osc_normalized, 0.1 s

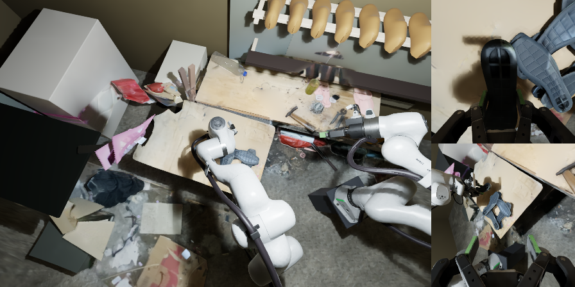R 401 -155 392, 36 60 -72, -1 -77 -64, 86. L 635 289 121, -1 2 -100, -99 -12 1, 51. Camera 380 416 1349, 20 -10 -98, -43 -90 0

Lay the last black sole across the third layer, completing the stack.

[0.000, 0.000, 0.000, 0.000, 0.000, 0.000, -0.99, 0.003, 0.005, -0.003, 0.005, -0.002, -0.003, 0.74]
